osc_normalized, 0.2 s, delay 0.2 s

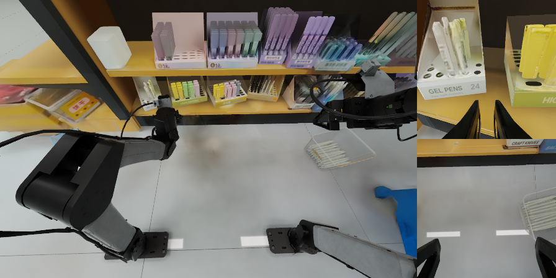R 281 -319 196, 50 -1 -86, 0 -100 1, 98. L 499 218 43, 95 29 -13, 29 -96 -3, 17. Camera 51 35 468, 55 -2 -84, -3 -100 0

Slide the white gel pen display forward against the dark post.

[0.000, 0.000, 0.000, 0.000, 0.000, 0.000, -1.00, 0.003, 0.002, 0.001, -0.001, -0.005, 0.000, 0.67]
